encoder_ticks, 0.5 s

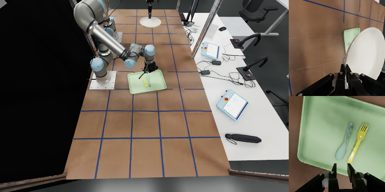R joints 70 -86 123 -125 -81 43, 463 -348 111, 0 17 -99, -89 -45 -8, 27. L joints -88 -87 -92 -92 53 2, 478 95 401, 1 -60 -80, 1 -80 60, 5. Camera 408 -1135 988, 1 50 -87, 100 -1 1
2848,1064,3446,629,1130,2538,27,1046,1054,999,1002,2652,2069,5

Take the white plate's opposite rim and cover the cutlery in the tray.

2895,1024,3249,929,1355,2185,27,1046,1055,999,1002,2652,2069,0
